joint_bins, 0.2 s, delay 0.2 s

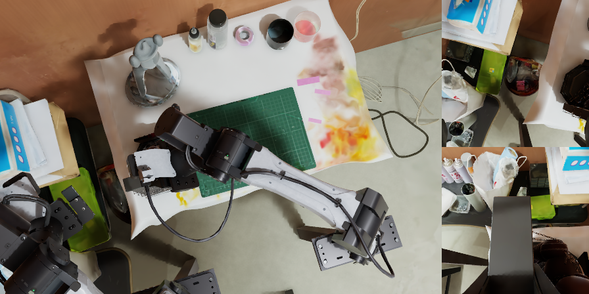R joints 46 111 107 -52 -32 -33, 271 183 237, -5 71 -70, 100 2 -6, 27. L joints 33 80 103 -85 7 13, 254 369 321, 45 14 -88, 31 -95 1, 98. Camera 162 79 1157, 14 -5 -99, -28 -96 1

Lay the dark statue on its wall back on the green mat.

128 128 127 129 128 128 0 128 128 128 128 128 128 255
